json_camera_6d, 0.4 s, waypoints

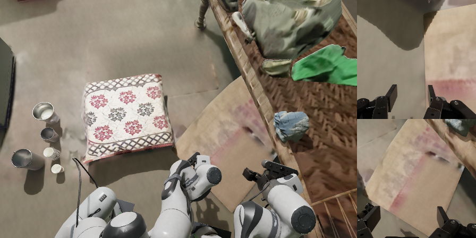R 332 230 900, 2 -10 99, 95 32 2, 88. L 78 300 1189, -19 20 96, 74 -61 27, 52. Camera 1373, 10 -34 -93
{"right": {"position": [0.332, 0.230, 0.900], "rotation": [0.321, -0.942, -0.101, 0.947, 0.321, 0.018], "gripper": 0.088}, "left": {"position": [0.078, 0.300, 1.189], "rotation": [-0.640, -0.767, 0.034, 0.744, -0.609, 0.273], "gripper": 0.052}}

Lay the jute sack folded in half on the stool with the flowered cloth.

{"right": {"position": [0.332, 0.230, 0.900], "rotation": [0.321, -0.942, -0.101, 0.947, 0.321, 0.018], "gripper": 0.088}, "left": {"position": [0.121, 0.325, 1.284], "rotation": [-0.660, -0.751, -0.021, 0.710, -0.633, 0.309], "gripper": 0.053}}
